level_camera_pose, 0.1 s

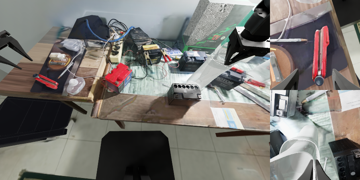R 337 228 247, 12 99 -5, -33 -1 -94, 3. L -430 272 269, 44 88 -17, -35 -1 -94, 45. Base. Camera 414, 2 87 49, 100 -2 0
R584557312512599495467499406003 L393568317544588483465499406045 B500500500

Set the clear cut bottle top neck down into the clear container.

R584557312512599495467499406016 L393568317544588483465499406046
